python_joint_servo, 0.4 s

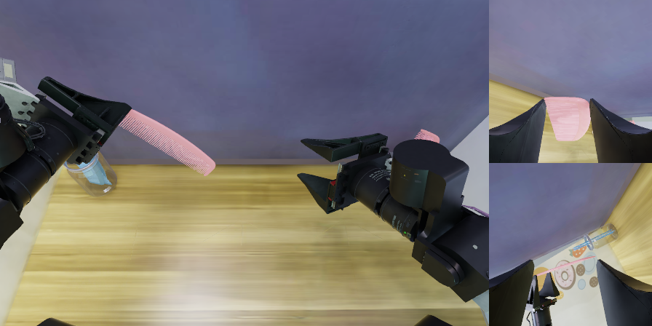R joints 31 54 46 -15 2 102, 281 -108 278, 80 44 -40, -44 -1 -90, 65. L joints -16 55 61 -22 -5 -52, 320 205 345, 95 -18 -27, 8 -66 74, 45. Camera 1 3 717, 53 0 -85, 0 -100 0
right.servo_j([0.540, 0.944, 0.805, -0.269, 0.037, 1.784])
right.gripper.move(0.065)
left.servo_j([-0.276, 0.954, 1.069, -0.382, -0.082, -0.906])
left.gripper.move(0.045)

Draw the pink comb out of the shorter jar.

right.gripper.move(0.064)
left.servo_j([-0.565, 0.997, 0.963, -0.367, -0.409, -1.429])
left.gripper.move(0.035)
